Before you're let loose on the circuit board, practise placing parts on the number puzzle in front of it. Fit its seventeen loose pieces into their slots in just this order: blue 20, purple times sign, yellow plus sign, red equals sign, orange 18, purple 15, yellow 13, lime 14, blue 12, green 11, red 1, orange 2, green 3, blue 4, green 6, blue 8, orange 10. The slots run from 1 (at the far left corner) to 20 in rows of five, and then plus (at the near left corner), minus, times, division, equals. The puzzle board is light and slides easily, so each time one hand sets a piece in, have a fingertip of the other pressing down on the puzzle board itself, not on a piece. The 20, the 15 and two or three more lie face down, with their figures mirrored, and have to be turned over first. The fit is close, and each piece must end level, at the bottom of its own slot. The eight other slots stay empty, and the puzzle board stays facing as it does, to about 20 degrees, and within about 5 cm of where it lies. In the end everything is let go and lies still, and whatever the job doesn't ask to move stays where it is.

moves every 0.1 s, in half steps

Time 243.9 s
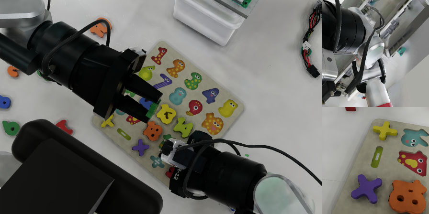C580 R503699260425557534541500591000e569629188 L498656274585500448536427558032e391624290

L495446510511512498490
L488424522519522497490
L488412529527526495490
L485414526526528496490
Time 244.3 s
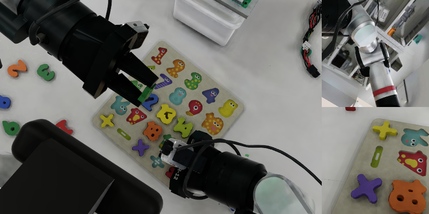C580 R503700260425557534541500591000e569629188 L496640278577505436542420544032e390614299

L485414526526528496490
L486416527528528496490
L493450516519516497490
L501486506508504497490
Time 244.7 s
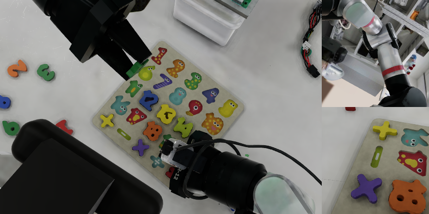C580 R503700260425557534541500591000e569629188 L493627282567513427545415526032e393604306

L501504497
L499504498
L500506500
L500504500
L500504500
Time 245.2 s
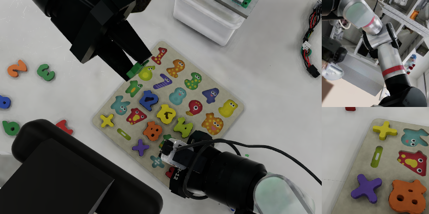C580 R503700260425557534541500591000e569629188 L493627282567513427545415526032e393605306

hold
hold
L501504497503502501490e503500501
L499514491506504501490e507502503
L498526482510508501490e509504504
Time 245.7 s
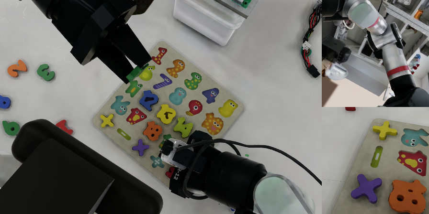C580 R503700260425557534541500591000e569629188 L493630281565516426546414522032e394605307

L499542472515514502490e518508505
L498552466523520502490e524510508
L494562461527524502490e527510509
L492572460529526501490e530510510
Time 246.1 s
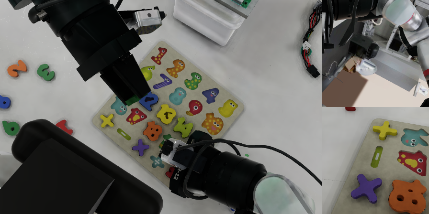C580 R503700260425557534541500591000e569629188 L492642274554530421549413500032e398607308

L488580458533530500490e535512511
L486586462538536500490e541510512
L480590465540540501490e545510512
L479594473544542498490e548508512
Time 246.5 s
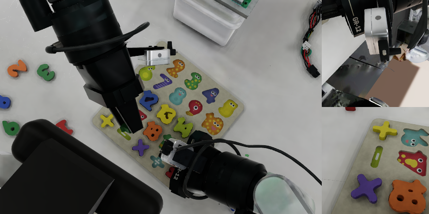C580 R503700260425557534541500591000e569629188 L488661267532553422544418463032e407609310

L475594483546546497490e550506511
L475590494547548496490e552504512
L476586508549550495490e553500509
L478582518548552494490e555498508
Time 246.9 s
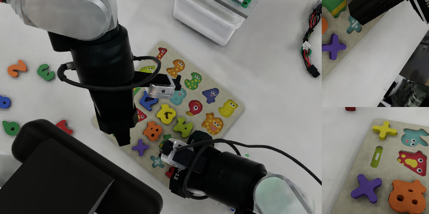C580 R503700260425557534541500591000e569629188 L483680267509578438521438425032e417609312

L482574528548554494490e555496508
L488566541548554494490e554494506
L496556550547554492490e553492505
L502548556545552493490e550490504
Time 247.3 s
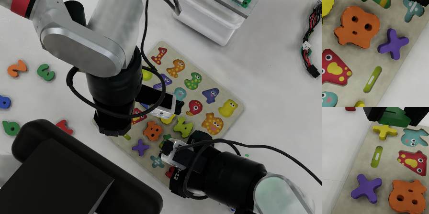C580 R503700260425557534541500591000e569629188 L480694276495595468485468407032e427608314

L507538557543548494490e549488502
L513528558539546494490e543488501
L516518556536544494490e538488500
L519512549532538494490e533488500
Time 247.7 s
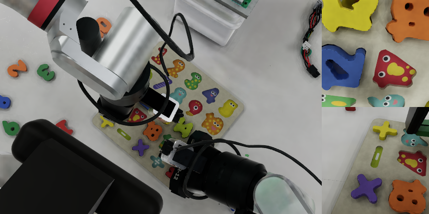C580 R503700260425557534541500591000e569629188 L483699288494600498454495411032e435606314

L518506540526532496490e528488499
L519502533521526496490e523490500
L514500526517518497490e516492499
L509500514509510499490e509496499
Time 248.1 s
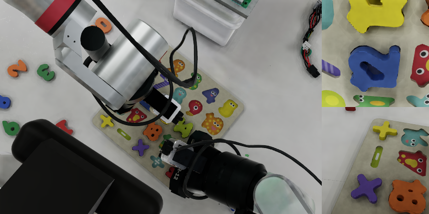C580 R503700260425557534541500591000e569629188 L486700294497599513440508421032e440605314

L503500505e503498501
hold
hold
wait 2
R500502500
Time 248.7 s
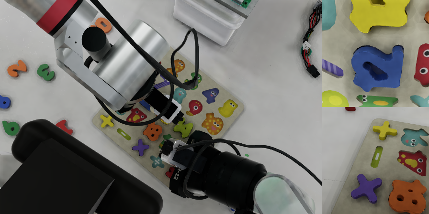C580 R503700260425557534541500591000e569629188 L486700295497599513439509421032e440604314

R500504500
hold
R500504500
R500506500
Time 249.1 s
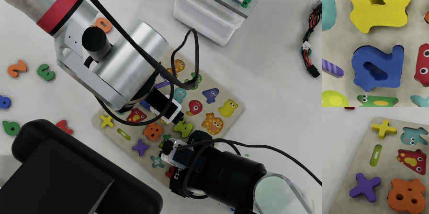C580 R503700260425557534542500591000e569630188 L486700295497599513439509421032e440604314

R499504498
R499504498
R499506498
R499506498
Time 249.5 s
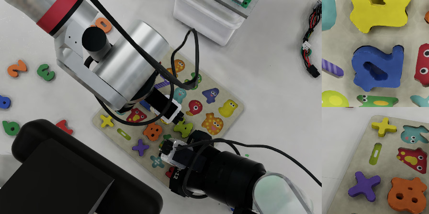C580 R503701260425557534541500591000e568630188 L486700295497599513439509421032e440604314

R499506498
R499506498
R501504497
R501504497
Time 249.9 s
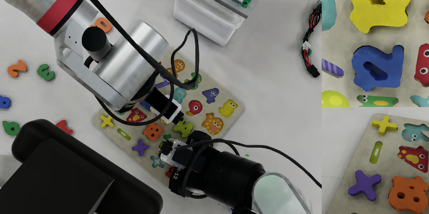C580 R503702260425557534541500591000e568631188 L486700295497599513439509421032e440604314

R502506496
R502508496
R504506495
R504506495
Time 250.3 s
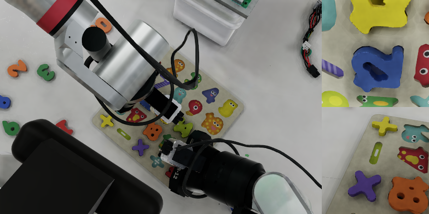C580 R502702260425556534541500591000e567631188 L486700295497599513439509421032e440605314

R504506495
R504506495
R502506496
R502506496
R502506496
R504506495
R504506495
R502506496 L500502500
R502506496 L500506500
R504506495 L498506501
R504506495 L498508501
R502506496 L500508500
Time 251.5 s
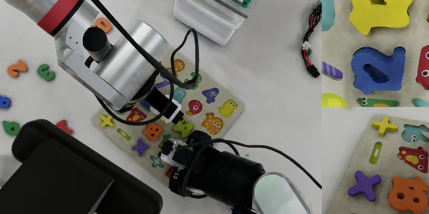C580 R502702260425556534541500591000e567631188 L486701295497599513439509421032e440605313

R502506496 L500506500
R504506495 L500506500
R504506495 L500508500
R502506496 L500506500
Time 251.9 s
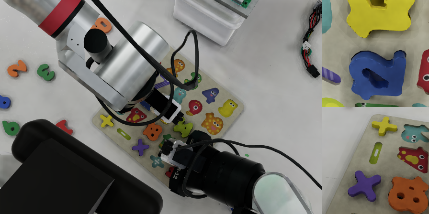C580 R502702260425556534541500591000e567631188 L486702295497599513439509421032e441606313

R502506496 L500506500
R504506495 L500508500
R504506495 L499506498
R502506496 L498502497
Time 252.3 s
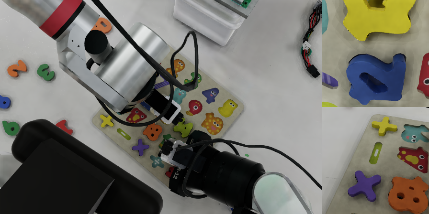C580 R502702260425556534541500591000e567631188 L486703295497599513439509421032e441606313

R502506496 L499500494
R504506495 L500502493
R504506495 L501502497497502499490
R502506496 L500502500494500499490
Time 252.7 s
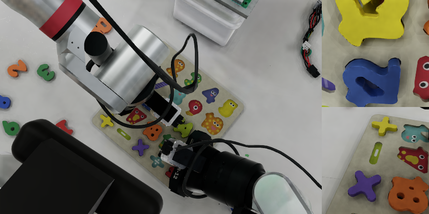C580 R502702260425556534541500591000e567631188 L487703294497599512438508422032e441606313

R502506496 L497502499492498498490
R504506495 L497500499492498498490
R504506495 L498500501492498498490
R502506496 L500502500492498498490
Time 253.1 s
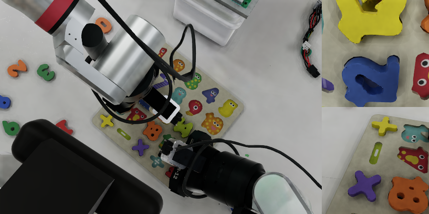C580 R502702260425556534541500591000e567631188 L486703294499600507438505421032e439606313

R502506496 L498502501492498498490
R504506495 L498502501492498498490
R504506495 L498500501492498498490
R502506496 L500500500492498498490
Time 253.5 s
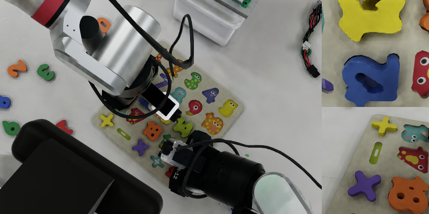C580 R502702260425556534541500591000e567631188 L486704294500600502438501421032e437605314

R502506496
R504506495 L499502503
R504506495
R502506496 L500502500
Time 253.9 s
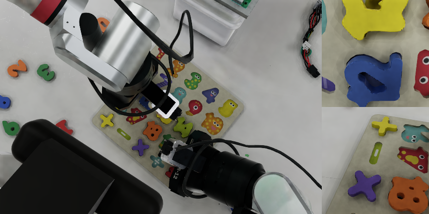C580 R502702260425556534541500591000e567631188 L486704295500600500439501421032e436605314

R502506496
R504506495
R504506495
R502506496
R502506496
R504506495
R504506495
R502506496
R502506496 L500500500500500500514
R504506495 L500500500500500500506
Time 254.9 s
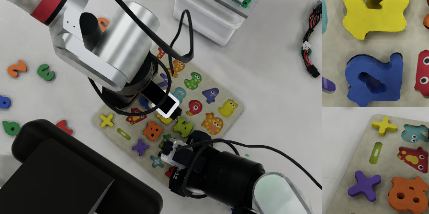C580 R502702260425556534541500591000e567631188 L486704295500600500439500421038e436605314

R504506495 L499500498
R502506496
R502506496
R504506495
R504506495
R502506496
R502506496
R504506495 L501488502
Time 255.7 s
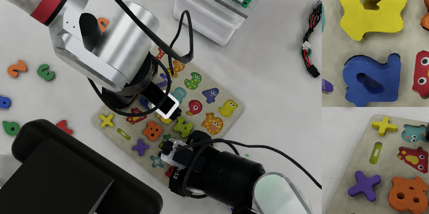C580 R502702260425556534541500591000e567631188 L486704294500600500439500421038e436605314

R504506495 L501476502
R502506496 L491444496500508500513
R502506496 L480420487500514500513
R504506495 L477410486500516500507
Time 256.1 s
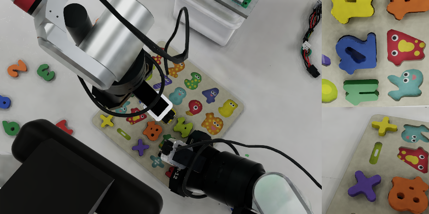C580 R502702260425556534541500591000e567631188 L483692292500600500433500425050e433598317

R504506495 L474412485501518502500
R502506496 L486446492501510502500
R502506496 L497482499
R504506495
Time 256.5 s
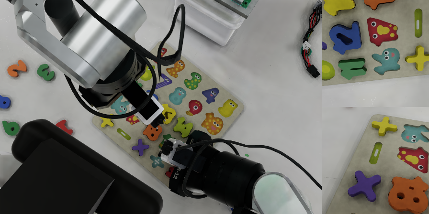C580 R502702260425556534541500591000e567631188 L481683291499600500429500429050e430592319

R504506495
R502506496
R502506496
R504506495
R504506495
R502506496 L497502499500504500500e497500499
R502506496 L488506496500514500500e493504500
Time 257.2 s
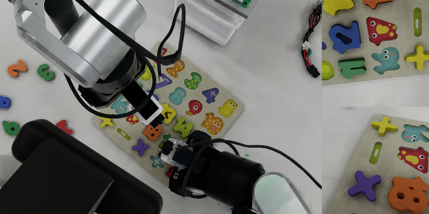C580 R502702260425556534541500591000e567631188 L480683291499600500427500431050e430592319

R504506495 L476512492501528502500e486510500
R504506495 L464518487501538502500e480514498
R502506496 L455522481501548502500e475518497
R502506496 L448522478502556503500e469520496
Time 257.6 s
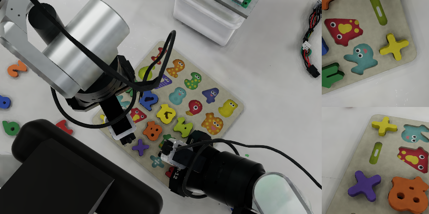C580 R502702260425556534541500591000e567631188 L473686288498600501410499457050e426595318

R504506495 L444522471500560504500e468522494
R504506495 L445520469499562503500e465520493
R502506496 L445516466498564501500e462518493
R502506496 L446512463496564500500e461518491
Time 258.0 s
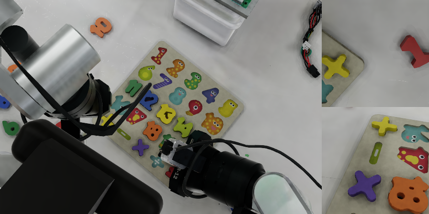C580 R502702260425556534541500591000e567631188 L462690281498600502400498503050e419599317

R504506495 L451508463496560500500e463516490
R504506495 L457506466497554499500e468514490
R502506496 L463502467499548498500e471512492
R502506496 L469500473499540498500e476510492
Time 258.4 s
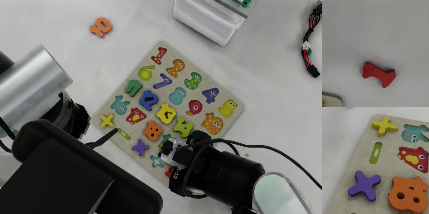C580 R502702260425556534541500591000e567631188 L454690274499600501409499541050e413601315

R504506495 L479500478497530499500e481506493
R504506495 L488500489499516498500e488504496
R502506496 L495500496e494502499
R502506496
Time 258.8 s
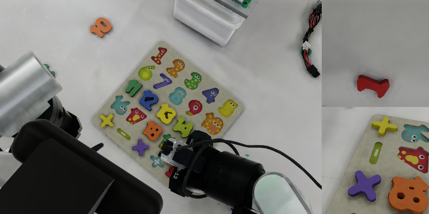C580 R502702260425556534541500591000e567631188 L452690272499600500413499550050e411602315

R504506495
R504506495
R502506496
R502506496
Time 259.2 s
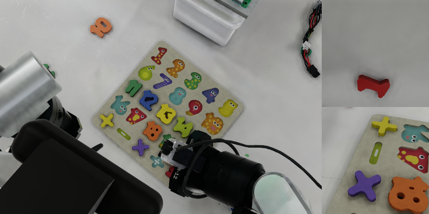C580 R502702260425556534541500591000e567631188 L452690272500600500413500550050e411602314

R504506495
R504506495
R502506496
R502506496 L502518499e500514496
R504506495 L503558501e494542483
R504506495 L499588498e491562470
